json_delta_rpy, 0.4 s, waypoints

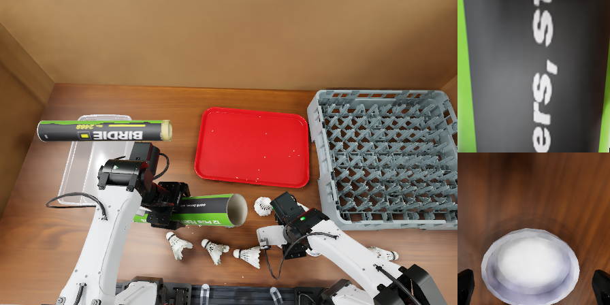R 175 -135 29, 1 1 -100, 98 19 1, 84. L 210 166 201, -9 -46 -88, 99 -16 -2, 67. Camera 75 54 891, 41 0 -91, 3 -100 1

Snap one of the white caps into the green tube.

{"right": {"position": {"x": -2.1, "y": -0.3, "z": -5.6}, "rotation": {"roll": -0.8, "pitch": 0.9, "yaw": 0.0}, "grip": 0.91}, "left": {"position": {"x": 0.0, "y": 0.2, "z": 0.0}, "grip": 0.28}}
